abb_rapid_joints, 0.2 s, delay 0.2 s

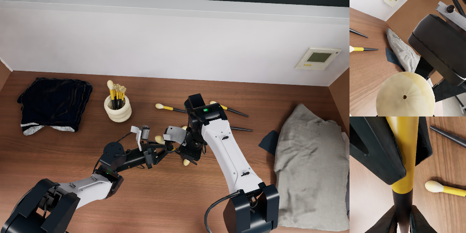R joints 20 110 99 -82 -18 -56, 316 -80 165, -14 29 -95, 95 -22 -21, 12. L joints -25 99 34 63 43 -47, 331 -27 189, 38 -92 -4, -59 -27 76, 15. Camera 65 -45 903, 47 0 -88, 5 -100 2
T_ROB_R: MoveAbsJ [19.8,109.7,99.4,-81.6,-18.2,-56.2], vmax, fine, tool0;
T_ROB_R: g_MoveTo 11.8;
T_ROB_L: MoveAbsJ [-25.2,99.0,33.6,62.5,43.1,-47.4], vmax, fine, tool0;
T_ROB_L: g_MoveTo 15.0;

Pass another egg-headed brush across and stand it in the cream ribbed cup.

T_ROB_R: MoveAbsJ [19.4,110.9,101.7,-83.2,-18.7,-57.0], vmax, fine, tool0;
T_ROB_R: g_MoveTo 39.4;
T_ROB_L: MoveAbsJ [-24.1,98.7,33.9,61.2,43.9,-47.0], vmax, fine, tool0;
T_ROB_L: g_MoveTo 6.2;
